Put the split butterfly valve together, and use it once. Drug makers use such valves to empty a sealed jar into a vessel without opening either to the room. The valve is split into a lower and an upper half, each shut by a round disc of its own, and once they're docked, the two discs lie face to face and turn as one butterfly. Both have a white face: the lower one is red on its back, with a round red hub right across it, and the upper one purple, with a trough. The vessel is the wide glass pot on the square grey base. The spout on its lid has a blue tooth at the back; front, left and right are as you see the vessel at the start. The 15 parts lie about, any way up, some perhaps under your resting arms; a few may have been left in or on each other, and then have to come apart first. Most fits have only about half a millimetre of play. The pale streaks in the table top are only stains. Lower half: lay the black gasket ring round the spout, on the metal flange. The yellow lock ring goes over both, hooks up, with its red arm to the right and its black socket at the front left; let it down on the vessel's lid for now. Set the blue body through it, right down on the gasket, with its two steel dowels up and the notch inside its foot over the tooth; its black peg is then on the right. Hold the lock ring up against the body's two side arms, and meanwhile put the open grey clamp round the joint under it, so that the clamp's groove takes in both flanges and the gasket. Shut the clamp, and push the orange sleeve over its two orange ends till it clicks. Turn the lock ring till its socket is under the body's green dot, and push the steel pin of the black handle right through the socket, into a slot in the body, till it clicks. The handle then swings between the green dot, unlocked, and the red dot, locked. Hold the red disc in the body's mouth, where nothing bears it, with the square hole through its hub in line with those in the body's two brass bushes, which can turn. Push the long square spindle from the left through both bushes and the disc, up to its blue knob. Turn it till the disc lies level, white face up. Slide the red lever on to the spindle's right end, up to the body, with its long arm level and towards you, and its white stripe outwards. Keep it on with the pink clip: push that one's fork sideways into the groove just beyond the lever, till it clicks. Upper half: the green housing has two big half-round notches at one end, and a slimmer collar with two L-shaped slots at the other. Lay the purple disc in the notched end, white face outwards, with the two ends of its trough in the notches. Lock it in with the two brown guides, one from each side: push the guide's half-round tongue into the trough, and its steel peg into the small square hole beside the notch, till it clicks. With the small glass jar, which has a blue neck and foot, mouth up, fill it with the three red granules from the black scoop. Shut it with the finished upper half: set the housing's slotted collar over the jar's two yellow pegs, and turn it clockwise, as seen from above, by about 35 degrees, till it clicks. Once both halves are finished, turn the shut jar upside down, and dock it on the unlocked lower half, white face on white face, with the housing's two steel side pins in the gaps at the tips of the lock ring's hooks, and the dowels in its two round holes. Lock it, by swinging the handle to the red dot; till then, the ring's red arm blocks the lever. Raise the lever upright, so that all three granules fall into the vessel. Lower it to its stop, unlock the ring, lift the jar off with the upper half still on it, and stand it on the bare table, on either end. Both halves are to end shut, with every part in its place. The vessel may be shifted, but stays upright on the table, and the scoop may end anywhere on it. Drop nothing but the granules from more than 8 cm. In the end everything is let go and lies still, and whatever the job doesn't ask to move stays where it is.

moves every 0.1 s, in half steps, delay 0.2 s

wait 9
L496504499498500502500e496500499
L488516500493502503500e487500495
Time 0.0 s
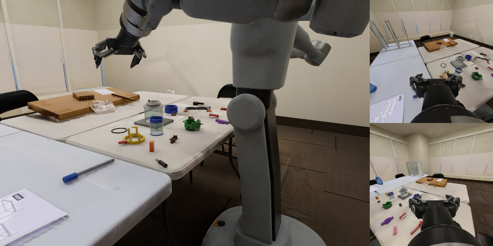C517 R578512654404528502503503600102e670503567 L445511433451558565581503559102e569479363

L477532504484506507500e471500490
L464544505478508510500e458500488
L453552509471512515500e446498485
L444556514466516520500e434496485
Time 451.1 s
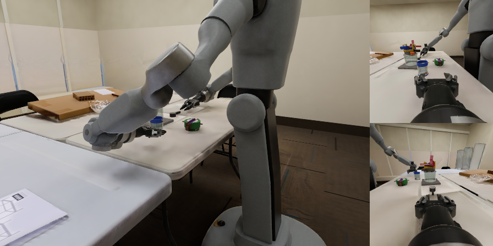C517 R497584605437526427424500565031e594513608 L471579492549525584587500450080e498509387

L484510517
Re497492506 L484508517500502500500
Re497492506 L491506513
L488506510
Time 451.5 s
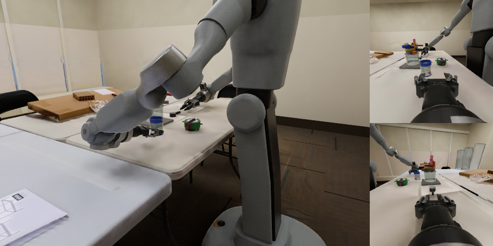C517 R497584604437526427424500566031e594513608 L468580496549525583586500449080e495511391

R499498504 L486508508e481494513
R499498504 L486506509e477492514
L487506506
L487504506500502502500
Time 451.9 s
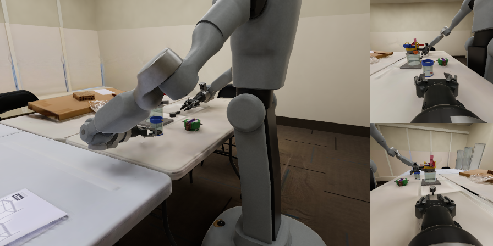C517 R497584604437526427424500566031e594512608 L466581499550525583586500448080e492512395

L491504506
L489504506
L491504502e484492509
L491502504e482490509
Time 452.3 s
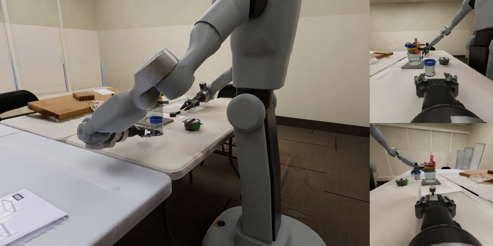C517 R497584604437526427424500566031e594512608 L464582500551525582585500448080e490512397

L491504502
L491504504
L493504507
L493504505
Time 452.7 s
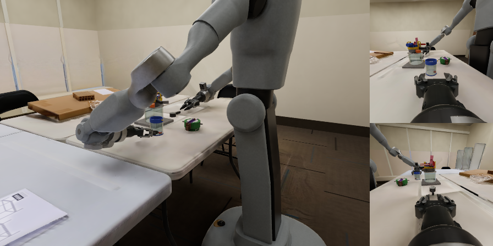C517 R497584604437526427424500565031e594512609 L463582501551525582585500448080e488511399

L493504503498502500500
L493502503e483492513
L491502506e484490511
L491506502
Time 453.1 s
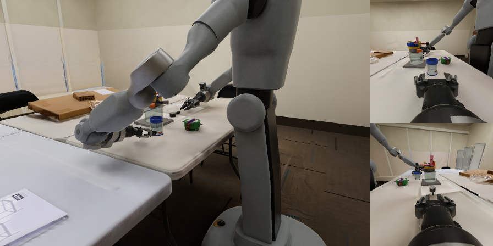C517 R497584604437526427424500565031e594512609 L461583502551525582585500447080e487512401

L493504503
L498500502
hold
hold
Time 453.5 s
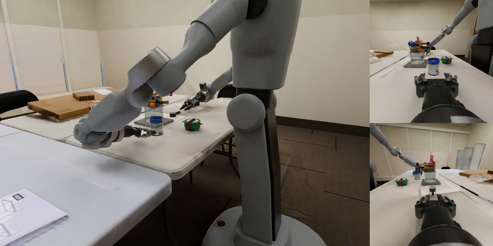C517 R497584604437526427424500565031e594512609 L460583503551526582585500447080e485511402

hold
L504502509
L511506518
L515506525
L515506525502502500500
L514506521
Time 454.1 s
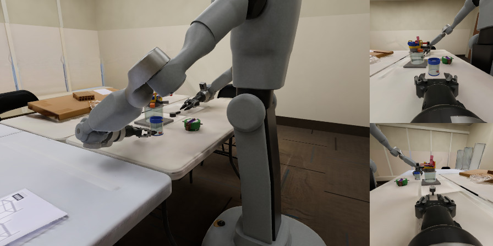C517 R497584604437526427424500565031e594512609 L461584505551526582585500447080e485512403

L511506518e490496508
L506504511e489492504
L506504509
L506504511
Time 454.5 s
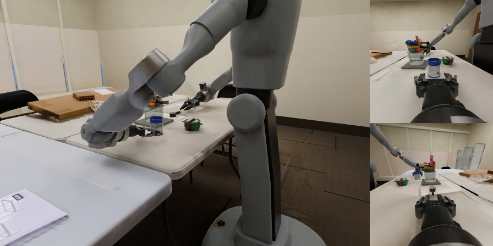C517 R497584604437526427424500565031e594512609 L464585510552525582584500446080e484512404

L508502514
L509502514
L508502512
L508504510
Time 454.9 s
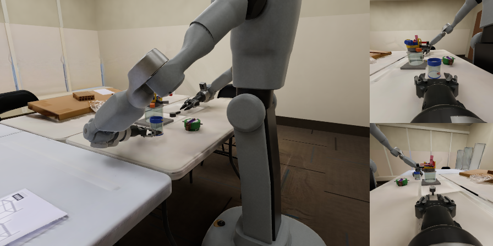C517 R497584604437526427424500565031e594512609 L465586512552526582584501446080e484512405

L508504510
L508504510
L509504508
L507504507
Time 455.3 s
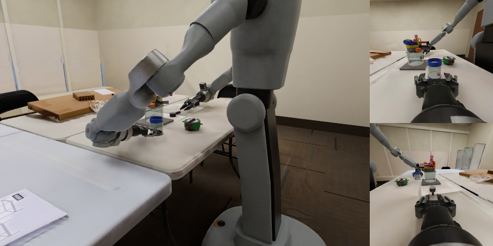C517 R497584604437526427424500565031e594512609 L466586514552526582584501446080e484513405

L507504507
L505504505
L505504505
L507504505
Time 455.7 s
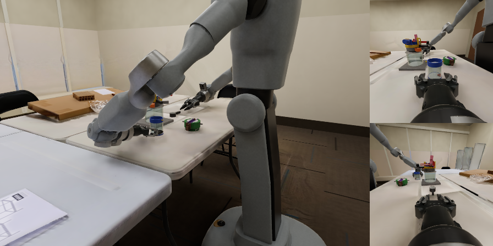C517 R497584604437526427424500565031e594512609 L467586515552525582584501446080e484513406

L507504507
L509504508
L509504508
L507504505
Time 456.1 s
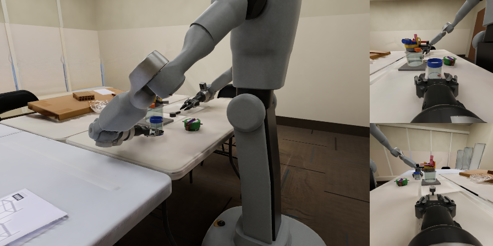C517 R497584604437526427424500565031e594512609 L467587516552526582584501446080e484513406

L506504503498500498460
L504504501498500500460
L502502500500500500460
L500500498500500500460
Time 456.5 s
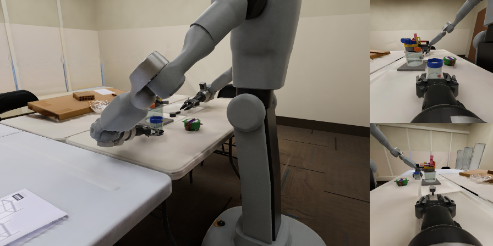C517 R497584604437526427424500565031e594512609 L468587517552526582584500446066e484514407

L500502498500500500460
L500502498500500500460
hold
hold
